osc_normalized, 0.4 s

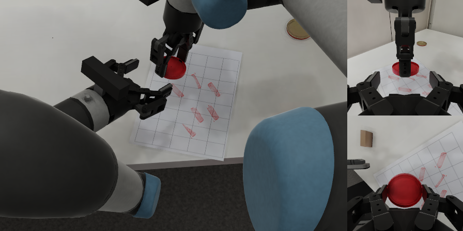R 636 47 129, -20 19 -96, 68 -68 -28, 58. L 594 90 146, 66 -66 -37, -71 -71 1, 84. Camera 67 77 919, 49 -3 -87, -6 -100 0

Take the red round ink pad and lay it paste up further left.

[0.001, -0.005, 0.006, 0.000, 0.000, 0.000, -0.14, 0.095, -0.098, -0.058, -0.003, -0.005, 0.001, -0.81]
